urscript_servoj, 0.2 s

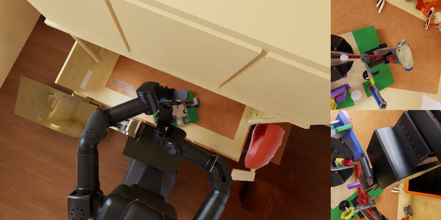R joints -84 -15 91 -97 -125 8 -78, 541 77 148, 70 6 -71, 9 -100 0, 15. L joints -102 23 -101 -69 56 45 -47, 602 33 147, 13 -45 -88, -97 -23 -3, 13. Camera 413 46 1126, 11 4 -99, 38 -93 0
servoj([-1.4724, -0.2671, 1.5869, -1.6962, -2.1741, 0.1356, -1.3547]) # right
rq_move(215) # right
servoj([-1.7777, 0.4005, -1.7652, -1.2057, 0.9855, 0.7793, -0.8151]) # left
rq_move(221) # left

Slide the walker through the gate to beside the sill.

servoj([-1.4844, -0.2887, 1.5893, -1.7090, -2.1741, 0.1770, -1.3103]) # right
rq_move(255) # right
rq_move(255) # left
